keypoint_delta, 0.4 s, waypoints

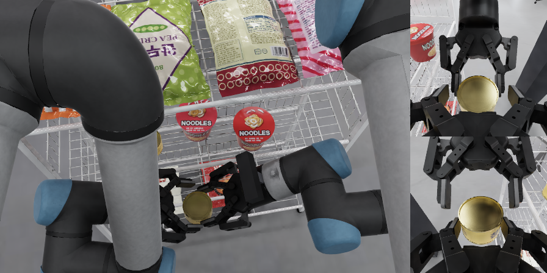R 0 816 247, -82 56 -14, -17 0 99, 58. L -22 792 242, 83 54 14, 17 0 -99, 85. Camera 594, 0 89 45, 100 0 0

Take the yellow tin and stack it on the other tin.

R500500500493500539507500460 L502501500497501524505501477
